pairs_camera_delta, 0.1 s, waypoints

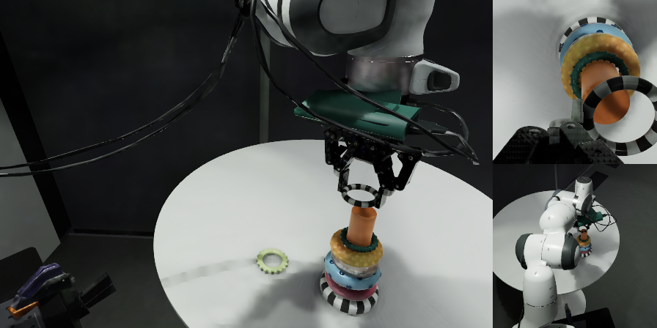R 183 46 482, 3 88 48, -71 -32 63, 59. Camera 500, -3 -88 -48

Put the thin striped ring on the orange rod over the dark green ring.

position x=+6 y=+2 z=-4 rotation rx=+0.3 ry=-0.4 rz=+0.9 grip=-17
